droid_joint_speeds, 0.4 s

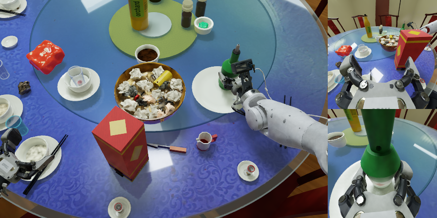R joints -163 63 112 -67 49 3 -29, 734 -292 112, 97 14 -18, 14 -99 1, 78. L joints -4 3 18 -98 12 -39 18, 478 353 272, 71 -70 0, -70 -71 0, 125. Camera 137 77 900, 51 -9 -85, -18 -98 0

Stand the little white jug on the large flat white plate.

[-0.01, 0.00, 0.00, 0.02, 0.00, -0.02, -0.01, 0.12, 0.00, 0.00, 0.00, 0.00, 0.00, 0.00, 0.00, 0.00]
